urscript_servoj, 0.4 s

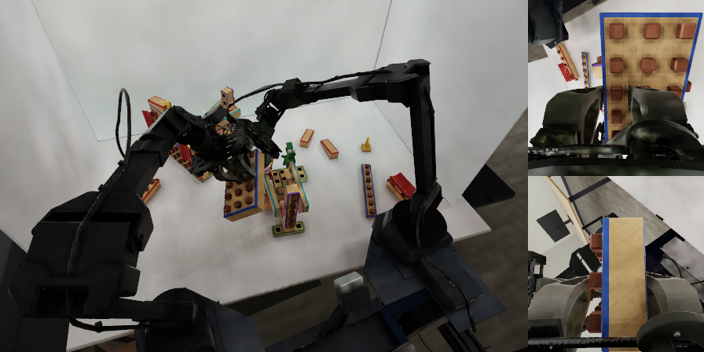R joints 25 24 7 62 90 -7, 257 52 262, -61 69 -40, -14 -58 -80, 43. L joints -24 -15 32 -39 71 13, 214 59 298, -14 -58 -80, 37 72 -58, 25. Camera -220 190 828, 60 -24 -76, -38 -92 -1
servoj([0.4370, 0.4172, 0.1207, 1.0861, 1.5664, -0.1172]) # right
rq_move(94) # right
servoj([-0.4117, -0.2683, 0.5615, -0.6816, 1.2385, 0.2306]) # left
rq_move(163) # left

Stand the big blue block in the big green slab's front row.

servoj([0.4216, 0.3989, 0.1407, 1.0833, 1.5260, -0.1108]) # right
rq_move(255) # right
servoj([-0.3838, -0.2747, 0.5443, -0.6730, 1.2887, 0.2249]) # left
rq_move(155) # left
